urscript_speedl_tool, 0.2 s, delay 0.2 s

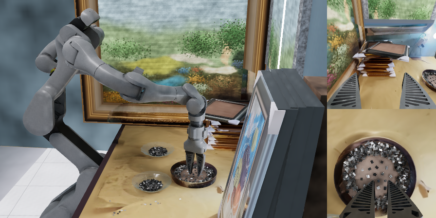R 147 888 1574, 0 100 0, 87 0 -49, 35. L -6 663 2034, 92 37 -11, -11 -1 -99, 119. Camera 924, 0 34 94, 100 0 0

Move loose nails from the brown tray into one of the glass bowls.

speedl(in_tool([-0.001, -0.001, 0.007, 0.00, 0.00, 0.00]), a=5) # right
rq_move(179) # right
speedl(in_tool([0.000, 0.000, 0.000, 0.00, 0.00, 0.00]), a=5) # left
rq_move(3) # left
